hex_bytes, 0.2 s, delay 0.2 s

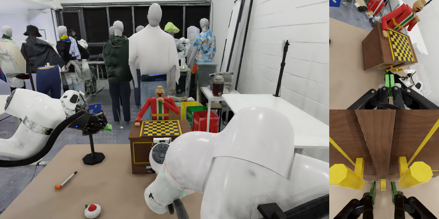R -18 578 814, -3 69 72, 100 0 3, 36. L -229 343 771, 60 53 60, 71 -69 -11, 0. Camera 623, 0 33 94, 100 1 0

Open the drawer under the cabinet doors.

7F87FD7F77FD7FD808FFF800800800800800800FFF
